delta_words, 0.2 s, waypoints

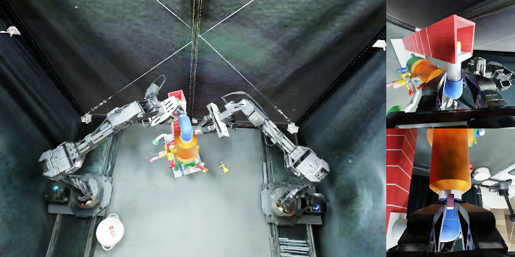R 60 890 428, -74 64 -23, 30 0 -95, 9. L -17 845 475, 63 70 35, 67 -71 21, 36. Camera 1226, 4 90 44, 100 -4 0

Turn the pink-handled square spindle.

R up 1 near 1 tipaway 0 close 2 L right 3 down 1 near 4 tipnear 1 cw 1 tipleft 1 close 2
